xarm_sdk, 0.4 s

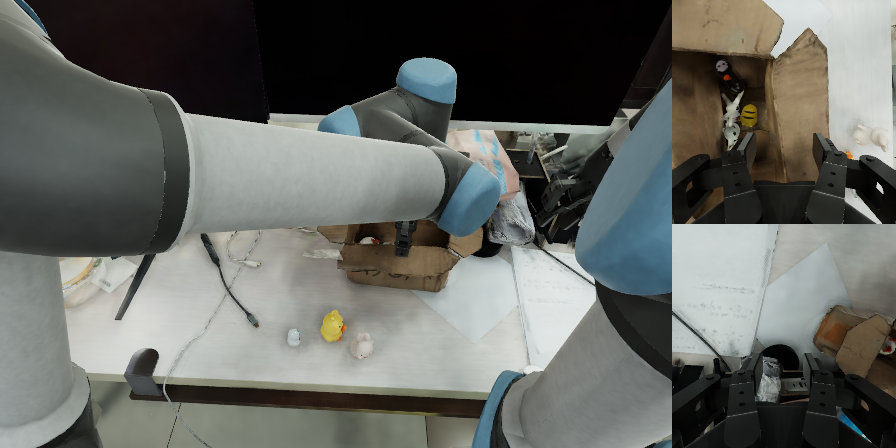R 430 -344 203, 21 27 -94, -7 96 26, 37. L 435 -93 165, 0 0 -100, -96 27 0, 50. Camera -109 49 720, 72 -3 -69, -4 -100 0
right.set_servo_cartesian([430.5, -343.9, 202.6, 164.5, 12.5, -179.3])
right.set_gripper_position(373)
left.set_servo_cartesian([434.8, -92.6, 164.9, -179.8, -0.1, -105.6])
left.set_gripper_position(505)

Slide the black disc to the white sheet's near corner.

right.set_servo_cartesian([468.9, -332.5, 123.3, 143.6, 7.0, -212.8])
right.set_gripper_position(262)
left.set_servo_cartesian([432.7, -90.8, 124.6, -180.0, 0.1, -105.6])
left.set_gripper_position(464)
